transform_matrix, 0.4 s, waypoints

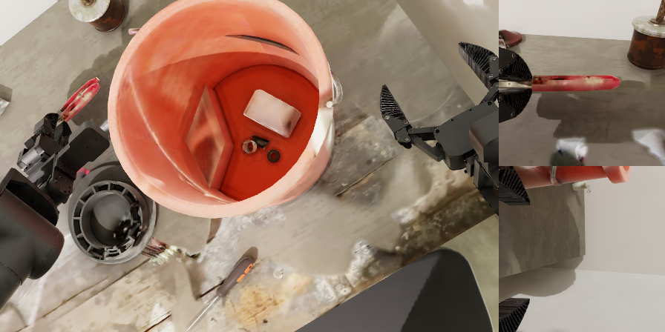R 477 -221 148, 95 15 -27, 16 -99 1, 105. L 647 410 44, 74 17 -65, -61 -24 -76, 9. Camera 284 -104 855, 19 21 -96, -30 -92 -26
right matrix: 0.267 0.161 0.950 0.477 0.050 -0.987 0.154 -0.221 0.962 0.007 -0.271 0.148; gripper: 0.105
left matrix: 0.283 -0.607 0.742 0.647 -0.957 -0.235 0.172 0.410 0.070 -0.759 -0.648 0.044; gripper: 0.009

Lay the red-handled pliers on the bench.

left matrix: 0.282 -0.602 0.747 0.649 -0.957 -0.235 0.172 0.411 0.072 -0.763 -0.642 0.034; gripper: 0.000
